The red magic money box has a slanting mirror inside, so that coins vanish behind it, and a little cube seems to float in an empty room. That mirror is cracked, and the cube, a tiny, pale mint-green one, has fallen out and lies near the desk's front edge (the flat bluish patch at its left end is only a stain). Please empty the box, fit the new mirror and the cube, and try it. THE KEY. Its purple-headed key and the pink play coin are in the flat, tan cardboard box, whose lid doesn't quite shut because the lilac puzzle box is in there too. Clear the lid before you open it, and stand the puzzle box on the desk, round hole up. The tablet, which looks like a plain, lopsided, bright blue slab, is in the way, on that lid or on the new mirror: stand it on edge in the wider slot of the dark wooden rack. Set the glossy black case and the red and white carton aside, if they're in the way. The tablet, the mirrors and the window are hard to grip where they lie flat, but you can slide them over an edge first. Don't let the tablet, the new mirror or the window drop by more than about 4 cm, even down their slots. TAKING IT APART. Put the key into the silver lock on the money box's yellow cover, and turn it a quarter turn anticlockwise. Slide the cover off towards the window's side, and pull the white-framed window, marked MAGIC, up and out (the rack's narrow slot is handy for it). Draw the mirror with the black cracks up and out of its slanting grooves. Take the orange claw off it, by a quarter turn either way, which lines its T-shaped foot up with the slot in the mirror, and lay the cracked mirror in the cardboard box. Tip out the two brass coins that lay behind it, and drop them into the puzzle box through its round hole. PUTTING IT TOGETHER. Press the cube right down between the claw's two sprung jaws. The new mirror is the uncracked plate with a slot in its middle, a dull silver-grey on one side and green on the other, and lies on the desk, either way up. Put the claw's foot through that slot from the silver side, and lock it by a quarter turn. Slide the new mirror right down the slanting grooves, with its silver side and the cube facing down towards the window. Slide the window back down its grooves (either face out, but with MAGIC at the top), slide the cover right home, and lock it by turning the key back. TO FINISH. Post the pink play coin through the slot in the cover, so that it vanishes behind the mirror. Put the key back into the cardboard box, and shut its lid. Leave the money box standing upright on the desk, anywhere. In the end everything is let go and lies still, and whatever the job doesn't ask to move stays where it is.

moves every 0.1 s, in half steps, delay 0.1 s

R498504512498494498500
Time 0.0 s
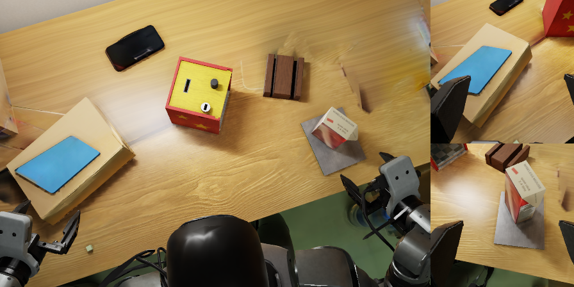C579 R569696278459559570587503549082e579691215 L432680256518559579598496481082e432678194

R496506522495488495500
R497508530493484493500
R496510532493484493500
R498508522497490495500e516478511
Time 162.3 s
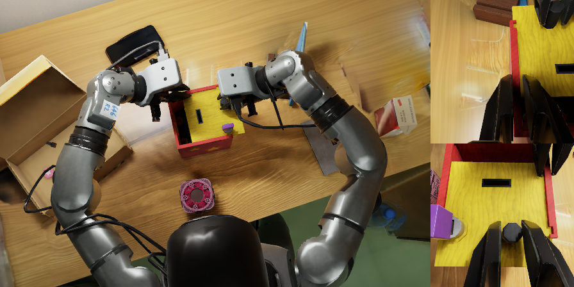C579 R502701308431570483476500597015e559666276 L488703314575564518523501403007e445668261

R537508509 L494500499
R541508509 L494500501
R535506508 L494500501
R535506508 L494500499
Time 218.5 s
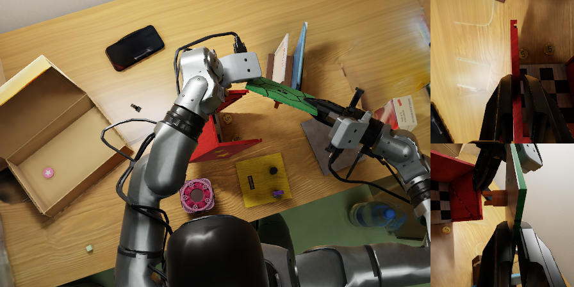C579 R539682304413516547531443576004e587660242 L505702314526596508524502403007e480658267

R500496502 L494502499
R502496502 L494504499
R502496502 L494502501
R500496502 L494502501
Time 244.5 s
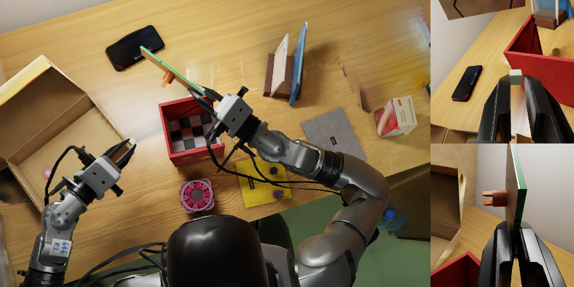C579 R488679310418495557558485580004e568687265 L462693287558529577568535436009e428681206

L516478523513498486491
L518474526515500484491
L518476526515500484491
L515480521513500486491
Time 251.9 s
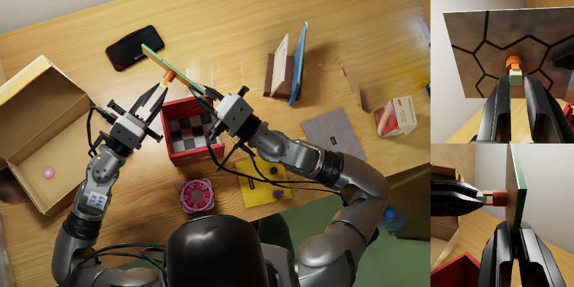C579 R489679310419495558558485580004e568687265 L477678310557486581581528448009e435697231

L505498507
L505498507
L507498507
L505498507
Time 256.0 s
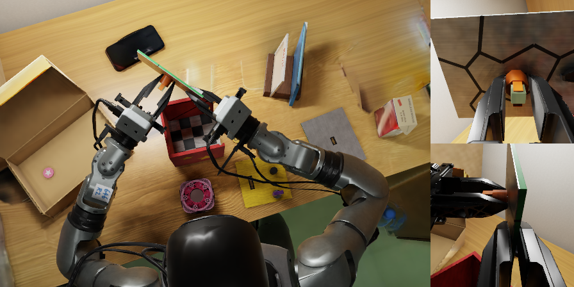C579 R487679308417495555555486582004e568687265 L479677313557486581581529449017e437698234

R508500512500506500497
R510500512500508500497
R510500514500508500497
R508500512502508500497
R508500512500506500497
R508500512500506500497
R508500512500506500497
R510500512502508500497
R510500512500508500497
R508500512500506500497
R508500512
R508500512500506500497
R510500512500508500497
R510498512502508500497
R508498512502506500497
R508500512
R508500512500506500497
R510500512500508500497
R510500512500508500497
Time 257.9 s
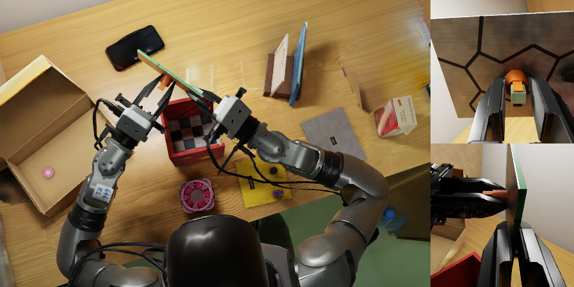C579 R487679308417495555555486582004e568687265 L480677313557486581581529449017e437698234

R508500512500506500497
R508500510500506500497
R508500512500506500497
R508500512500508500497
R508500512502508500497
R508500512502506500497 L500500500500500500514
R508500510 L500500500500500500508
R508500512500506500497 L500500500500500500505
R510502512500508498497
R510502512500508498497
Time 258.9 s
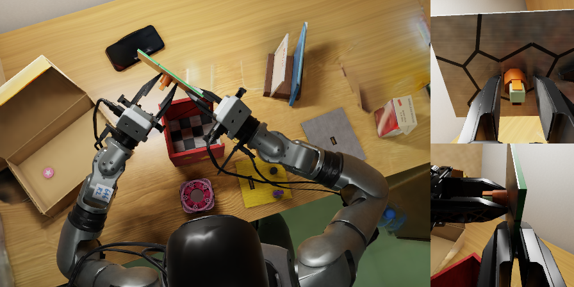C579 R487679308417494555555486582004e568687265 L480677313557486581581529448025e437698234

R508502512500506498497
R508500512 L496500497
R508500512500506500497 L493502493
R510500512500508500497 L495500495
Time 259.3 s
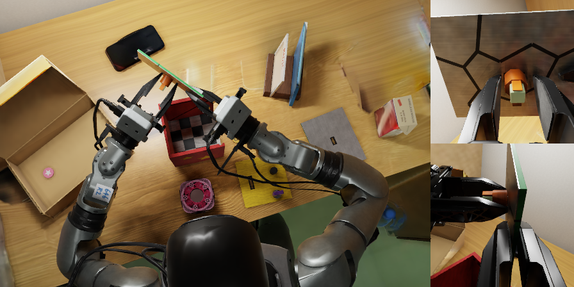C579 R487679308417495555555486582004e568687265 L480678313557486581581529448025e437698234

R510500514500508500497 L494498497
R510500514500508500497 L498496498
R510500514500508500497 L498496498
R510500514500508500497 L496498499
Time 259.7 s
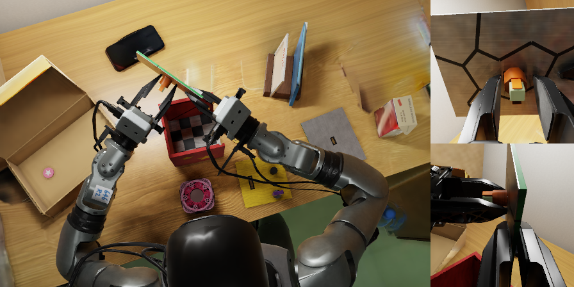C579 R487679308416495555555486583004e568687265 L480678312557486581580529448025e437698234

R510500514500508500497 L496498499
R510500514500508500497 L496500499
R508500512500506500497 L496500499
R507500507 L496500499
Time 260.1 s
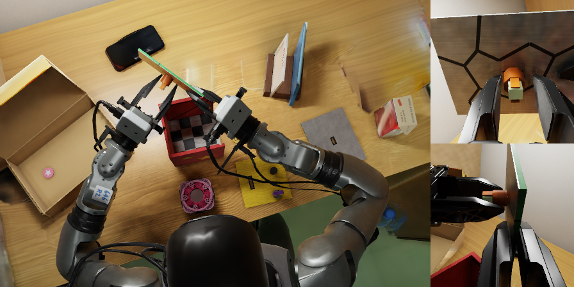C579 R488679309418495556557486581004e568687265 L480678312557486581580529448025e437698233

R503500505 L496500499
R504500503 L496500499
R504500503 L496500499
hold
hold
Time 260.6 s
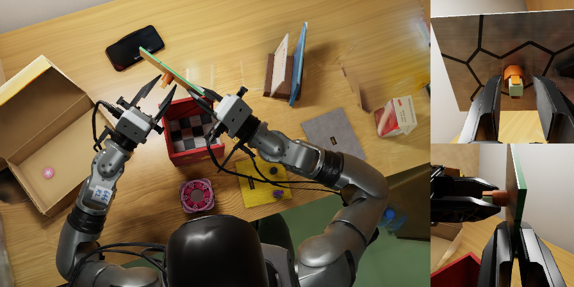C579 R488679309418495557557486581004e568687265 L479678312557486581581529449025e437698233

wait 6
L501500504
L505500509
L505500509
L505502505
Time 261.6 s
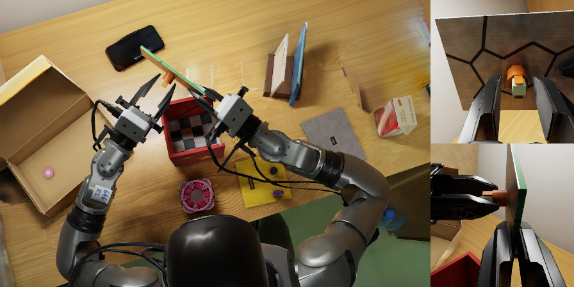C579 R488679309418495557557486581004e568687265 L479677313557485581581529449025e437698234

L504502503
L504502503500500500475
L504502503500500500475
L502502502500500500483
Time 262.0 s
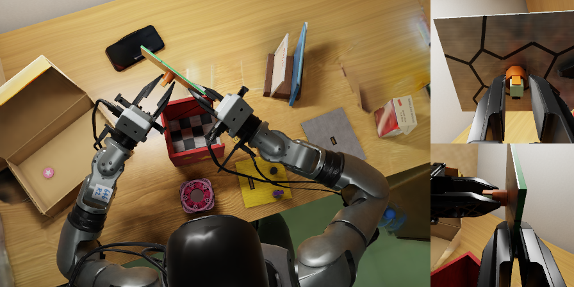C579 R488679310418495557557486581004e568687265 L479677313557486581581529449017e437698234

L502502502500500500483
L502502502500500500483
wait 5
R498500500500500500519
R498500500500500500519
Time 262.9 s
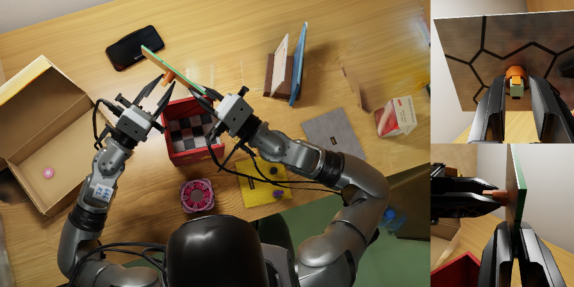C579 R489679310418495558558486580008e568687265 L480678313557486581581529449017e437698234

R500502500500500498513
L500494498
L502494498
L500494498
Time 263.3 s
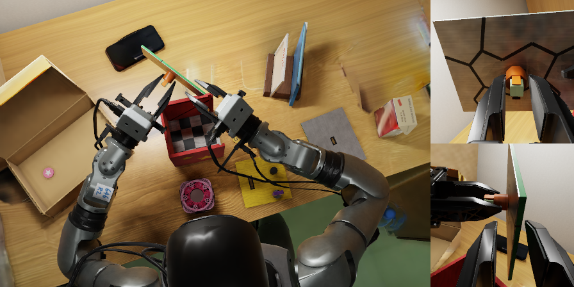C579 R488679309418495557557486581021e568687265 L480678313557486581581529449017e437698234

L500496498
R509502494 L500496498
R519502487 L500496500
R526504480 L500496500
R524502482 L500496498
R522498481 L500496498
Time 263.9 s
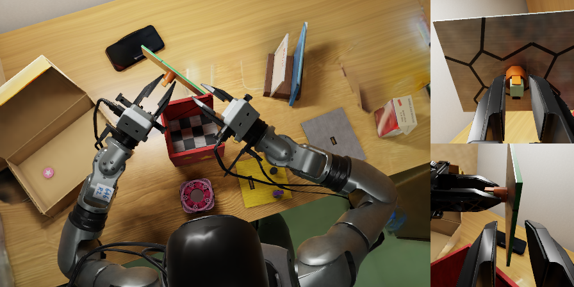C579 R492679307418496558558485580021e571686262 L480678313557486581581529449017e437698234

R522498480 L500496498
R524500478 L500496498
R524502480 L500496498
R514500488 L491492496500506510490
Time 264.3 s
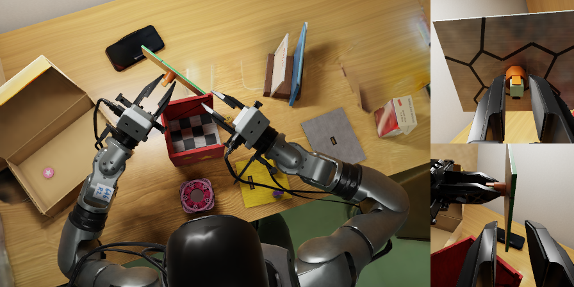C579 R496680304419496558558485580021e575685259 L480678313557486581581529449017e437698234

R505498495 L479490494498510520490
L473490493496512524490
L471492493494512523490
L469492492493514527490
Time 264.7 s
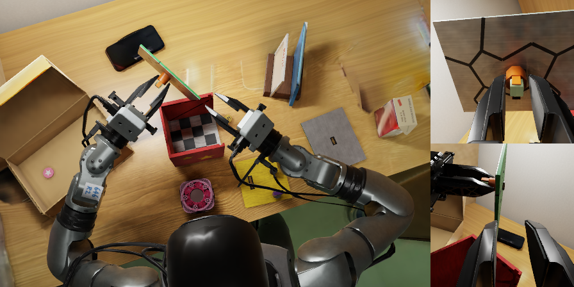C579 R498679303419495558558485580021e577684257 L477677312563494578573538444017e434694234

L469492492496512524490
L469494490496512524490
L468496488495512526490
L469494490496510524490
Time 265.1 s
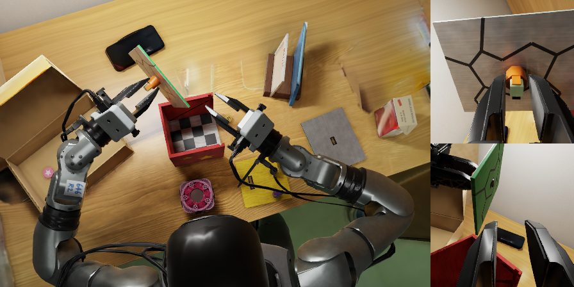C579 R498679303419495558558485580021e577684257 L472677310569508572561547436017e430688234

L470498488495510526490
L470502487497512528490
L471502491497508526490
L472506489497508526490
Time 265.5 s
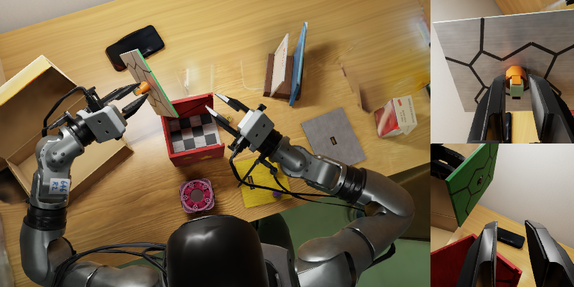C579 R498679303419495558558485580021e577684257 L468677307572523565545556430017e428682234

L470512487495510528490
L472514487495510526490
L472516489495510526490
L472518487495510528490
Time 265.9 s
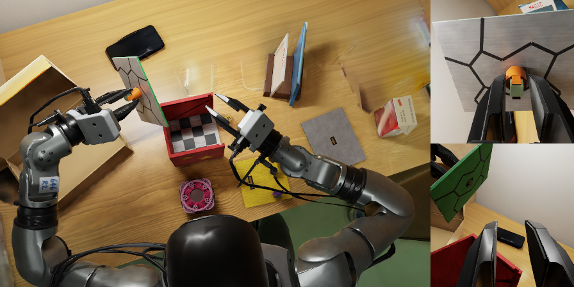C579 R498679303419495558558485580021e577684257 L465679305573534560532560427017e428680234

L472518487495508528490
L472520485495508528490
L472522485495508528490
L472522487495508526490
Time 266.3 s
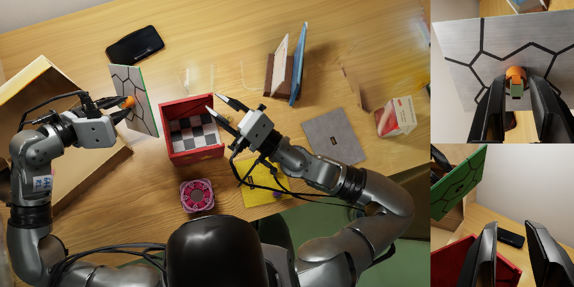C579 R498679303419495558558485580021e577684257 L461682302570547554516562424017e427677234

L472522487495508526490
L472522487495510526490
L472524485495510528490
L479516490497504518490
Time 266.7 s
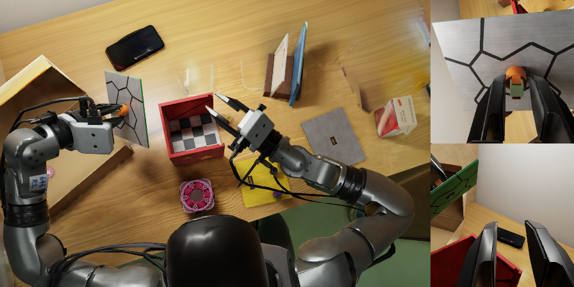C579 R498679303419495558558485580021e577684257 L457687299564561547498562421017e427676234

L479516490495504517490
L475518490495506519490e497478495
L472524487495508526490e497476495
L479520490495506517490
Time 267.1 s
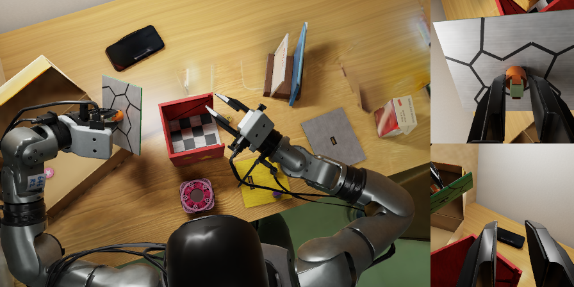C579 R498679303419495558558485580021e577684257 L454690297558569543488560421017e427674235

L483518491495506515490
L475518490495506519490
L474524487496508524490
L477516492497504516490e497480495
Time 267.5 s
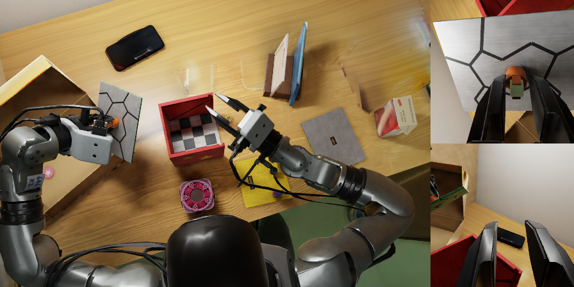C579 R498679303419495558558485580021e577684257 L451694295551578537474555420017e427672234

L477516492497504518490e499478496
L475518492495506517490
L475526490494508521490
L477518492497504518490
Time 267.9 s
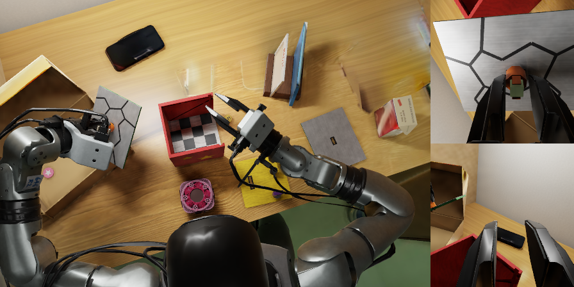C579 R498679303419495558558485580021e577684257 L448697293544583534465551421017e426670234

L477518492497506518490
L473518491496506520490
L469522490496508524490e500482500
L475514493497504518490e500478500
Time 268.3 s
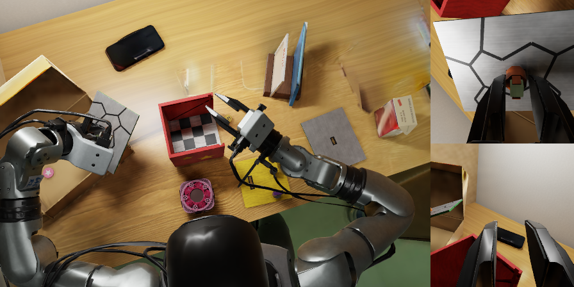C579 R498679303419495558558485580021e577684257 L444701291534589530452543423017e427670235

L475516493495504517490
L471524491493506519490
L467522492494508523490
L474516495497504518490
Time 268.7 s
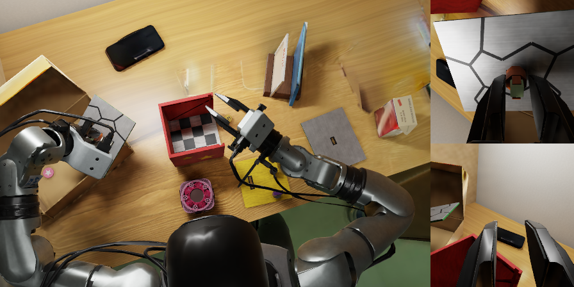C579 R498679303419495558558485580021e577684257 L441704290525593526444536425017e427668235

L474514497497504518490
L470514499496506520490e501484504
L464516498496508524490e503482507
L471516493495502517490
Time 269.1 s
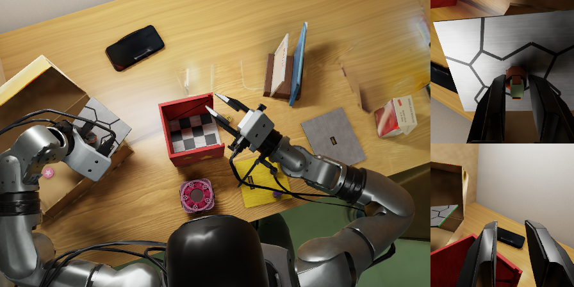C579 R498679303419495558558485580021e577684257 L438706290515596524435528429017e427667236

L469520492493502517490
L468512498496504520490
L465510502496506522490
L467508500497504518490
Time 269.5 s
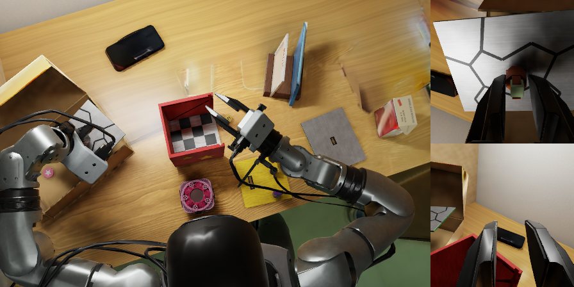C579 R498679303419495558558485580021e577684257 L432709289503598520428516432017e427666237

L469506501497502516490
L469506501497502516490e503486507
L473504503497502516490e503486507
L474508499496502513490
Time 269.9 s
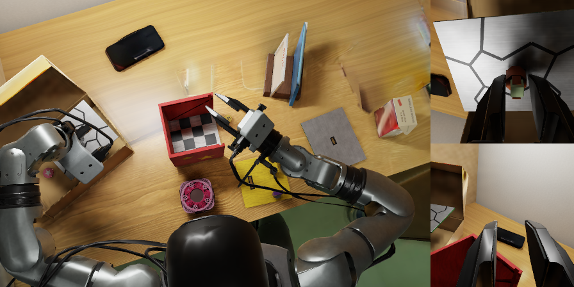C579 R498679303419495558558485580021e577684257 L429709290495598520424509436017e428666239

L472512495496500513490
L478506500498500512490
L484502501499498508490
L489504502
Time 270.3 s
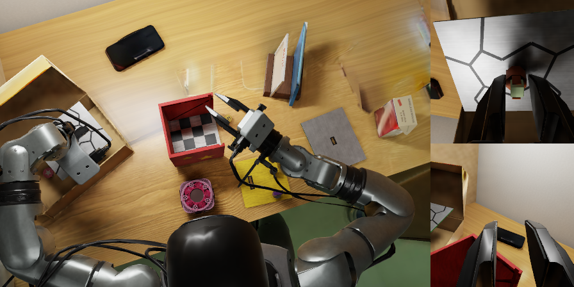C579 R498679303419495558558485580021e577684257 L426711289488598518422502438017e428665239

L492506501
L494508501500496498490
L496510499
L496510497e502492502
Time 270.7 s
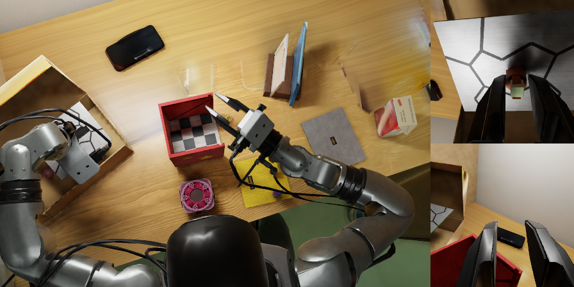C579 R498679303419495558558485580021e577684257 L426712290487598518421501438017e428665240

L494510497498496498490e502490502
L492510497496494497490
L492512497496494497490
L494510499
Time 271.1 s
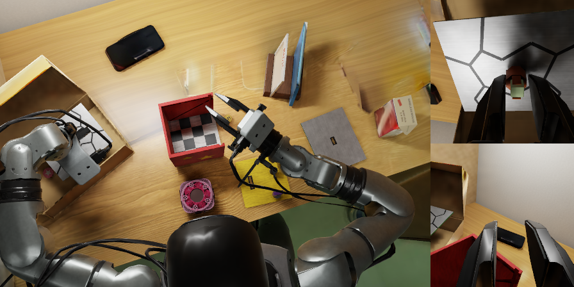C579 R498679303419495558558485580021e577684257 L426714289488598516421501438017e429664240

L496508499
L494510499
L494510499
L494510499498494500490
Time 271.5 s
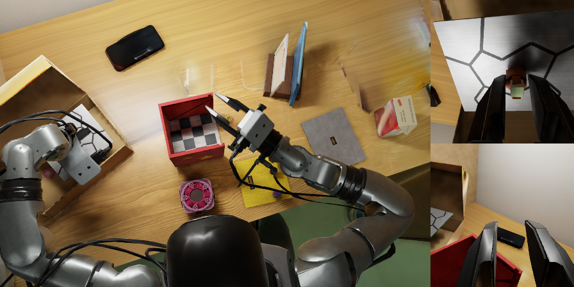C579 R498679303419495558558485580021e577684257 L426715289489598517422502438017e429665240

L494508499
L494506499
L492504499
L492502499
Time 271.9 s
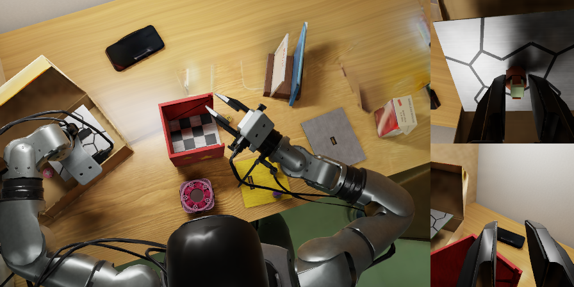C579 R498679303419495558558485580021e577684257 L426716289489598516421501438017e429665240

L494502499
L494502499
L492502499
L492502499
L494502499
L492502499
L492502499
L494502499
L494502499
L494502499
L494502499
L494502499
L494502499
L494502499
L494502499
L494502499
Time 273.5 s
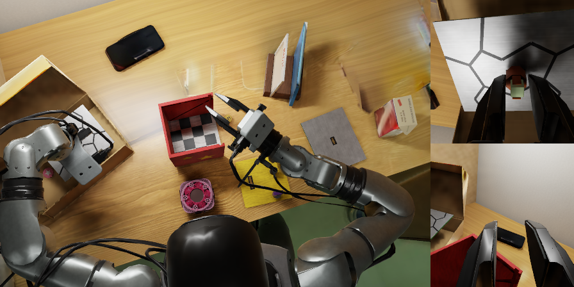C579 R498679303419495558558485580021e577684257 L425716289489598516422501437017e429665240

hold
hold
hold
hold
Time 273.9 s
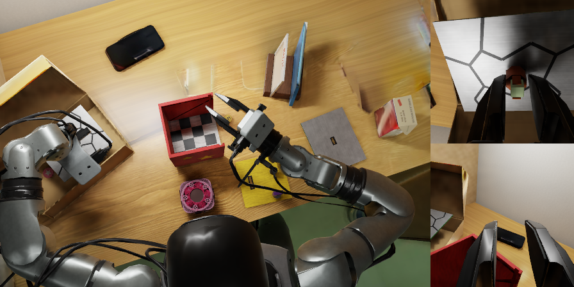C579 R498679303419495558558485580021e577684257 L425716289488598516423501436017e429665241

hold
L502504498
L502508498498502498490
L503510496
L501510496498502500490
L497512495498500500490
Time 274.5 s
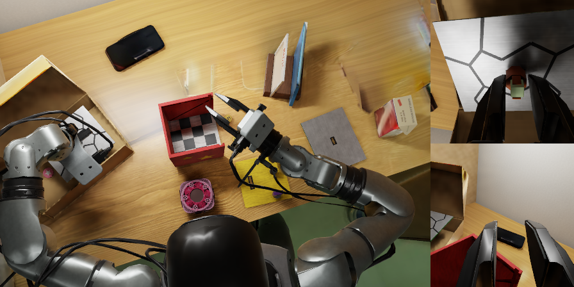C579 R498679303419495558558485580021e577684257 L426718289490598515423502437017e429666241

L497512495
L499512496498502500490
L499510496
L498510498496502499490
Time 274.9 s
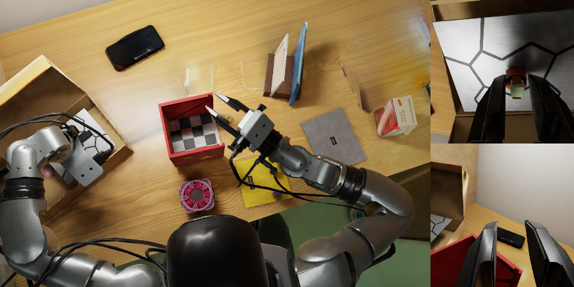C579 R498679303419495558558485580021e577684257 L426720288492599514422502437017e429667241

L499512496
L497512495
L497512495
L497510495498500502490
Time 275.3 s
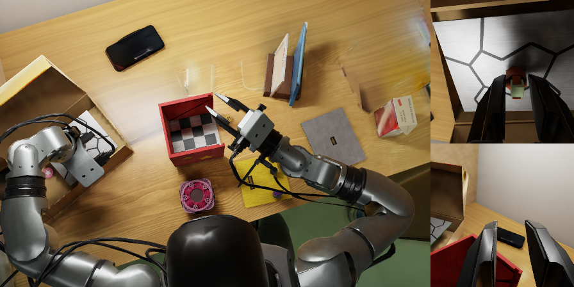C579 R498679303419495558558485580021e577684257 L426722288493599512422502437017e429667241

L496510497498502500490
L498508498
L497510495
L499510496498500500490
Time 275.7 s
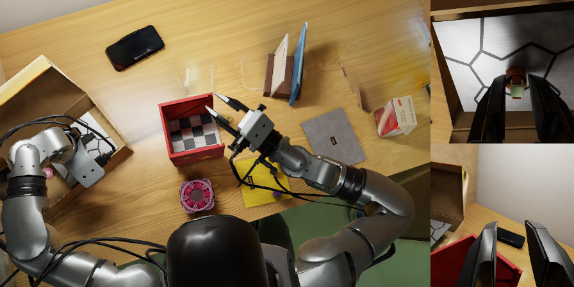C579 R498679303419495558558485580021e577684257 L426724288493599512422502437017e429668242

L499512496
L499512496496502499490
L497512495
L497512495
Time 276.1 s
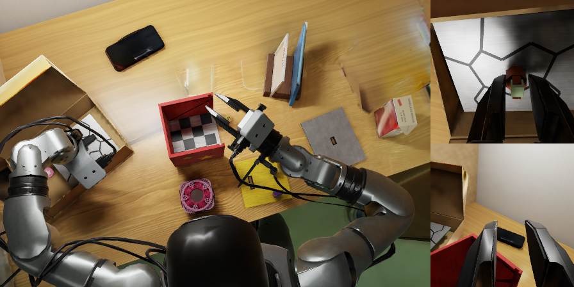C579 R498679303419495558558485580021e577684257 L427726287495599510422502438017e429669242

L497512495
L498512498
L498510500
L498512500
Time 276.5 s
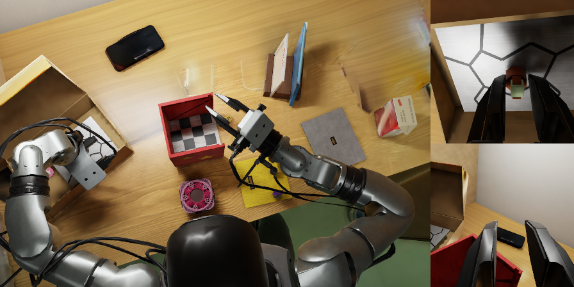C579 R498679303419495558558485580021e577684257 L427729286495599510422502438017e429670242

L498512500
L498512500
L498510500
L498512502
